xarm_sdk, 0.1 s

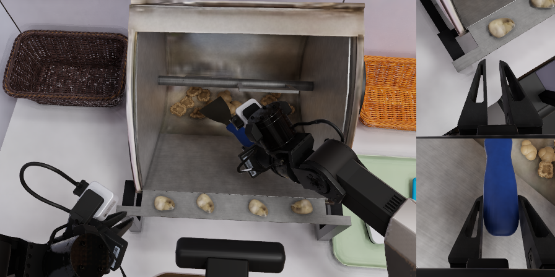R 312 -47 176, 52 31 -79, 62 -78 10, 31. L 131 171 229, 59 -39 -71, -49 -87 8, 13. Camera -13 20 874, 43 3 -90, 7 -100 0
right.set_servo_cartesian([312.3, -47.0, 176.2, 172.5, -36.7, 43.2])
right.set_gripper_position(285)
left.set_servo_cartesian([131.3, 171.1, 229.1, 173.7, -44.6, -24.9])
left.set_gripper_position(116)

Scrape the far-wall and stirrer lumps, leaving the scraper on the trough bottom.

right.set_servo_cartesian([321.8, -37.4, 166.0, 172.0, -34.8, 46.1])
right.set_gripper_position(0)
left.set_servo_cartesian([131.6, 171.0, 229.3, 173.6, -44.6, -24.8])
left.set_gripper_position(105)
